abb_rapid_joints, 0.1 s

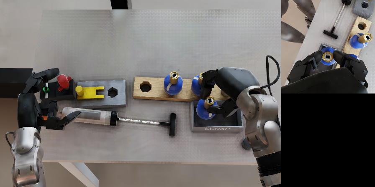R joints -18 -33 11 -3 -34 13 36, 304 -131 111, -19 47 -86, 93 36 -1, 20, tips -11 69 128, -12 98 125, -47 42 59. L joints 1 16 15 -9 -14 21 -5, 313 187 156, 50 -86 -2, 86 50 0, 96, tips 17 29 123, 16 142 132, 45 42 56. Camera 8 -4 865, 39 4 -92, 2 -100 -3
T_ROB_R: MoveAbsJ [-18.3,-33.4,10.9,-2.7,-33.6,13.1,35.8], vmax, fine, tool0;
T_ROB_R: g_MoveTo 20.1;
T_ROB_R: Set_thumb [-11.2,69.0,127.5];
T_ROB_R: Set_index [-11.5,97.8,124.9];
T_ROB_R: Set_middle [-47.4,42.1,59.3];
T_ROB_L: MoveAbsJ [1.0,16.4,14.8,-8.7,-14.0,21.1,-4.7], vmax, fine, tool0;
T_ROB_L: g_MoveTo 96.0;
T_ROB_L: Set_thumb [17.1,29.3,123.2];
T_ROB_L: Set_index [16.4,142.4,131.7];
T_ROB_L: Set_middle [45.1,41.9,55.6];

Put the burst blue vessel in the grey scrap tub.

T_ROB_R: MoveAbsJ [-17.1,-33.2,11.0,-0.2,-34.0,11.5,33.3], vmax, fine, tool0;
T_ROB_R: g_MoveTo 2.2;
T_ROB_R: Set_thumb [-11.2,69.1,127.5];
